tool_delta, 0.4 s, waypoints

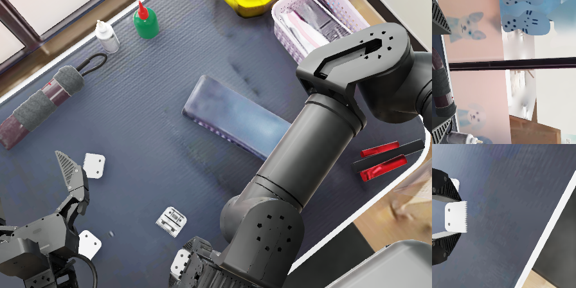R -55 902 -37, -28 95 13, -43 0 -90, 45. L -305 795 128, -40 26 88, 91 0 41, 108. Camera 960, 0 98 19, 100 0 0

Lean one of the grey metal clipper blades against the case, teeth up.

R506466479506534538488
